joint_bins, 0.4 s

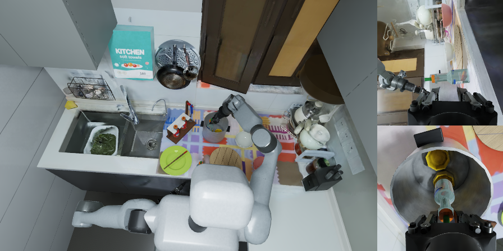R joints 39 74 -107 43 -102 24 53, 695 -74 154, 14 38 -91, -94 34 0, 32. L joints 60 -27 54 -110 56 37 -46, 257 75 74, 77 -64 -3, 3 9 -100, 35. Camera -89 42 1349, 52 3 -85, 9 -100 2

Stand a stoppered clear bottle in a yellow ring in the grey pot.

128 128 128 128 128 128 128 59 150 123 108 134 130 116 119 104
